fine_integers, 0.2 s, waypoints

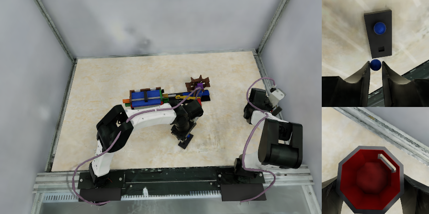R 294 -469 64, 43 -73 -54, -85 -52 2, 77. L 169 -61 50, 6 -21 -97, -66 -74 12, 17. Camera -194 7 963, 51 2 -86, -2 -100 -4
29368,-46902,6350,20944,-11577,11329,7653,16923,-6068,5028,27708,-10286,2013,1725

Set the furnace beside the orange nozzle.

28334,-39620,10810,23153,-8484,13530,3640,18477,-1071,14451,27206,-8501,1774,0
